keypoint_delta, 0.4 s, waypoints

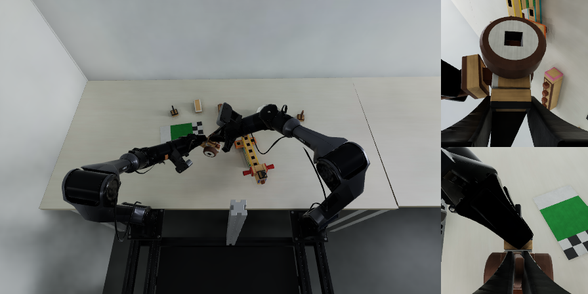R -27 723 438, -80 60 5, 18 17 97, 5. L -78 755 443, 77 38 51, -49 86 10, 31. Camera 934, 0 88 48, 100 0 0

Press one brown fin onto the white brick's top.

R502512487496493522495488512 L502497499517470497487522503
